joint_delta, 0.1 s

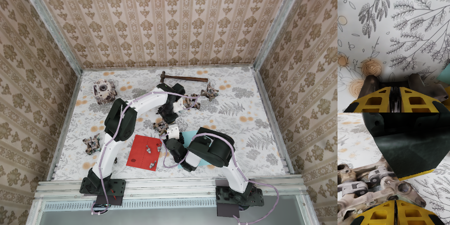R joints 62 123 37 63 39 15, 296 21 33, 89 33 -31, 35 -94 -1, 0. L joints -38 131 108 -67 1 14, 347 29 45, -1 -1 -100, -79 -62 2, 6. Camera -152 -30 946, 52 6 -85, 7 -100 -3

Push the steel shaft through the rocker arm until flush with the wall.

R495505514490495498500 L500500500500500500494
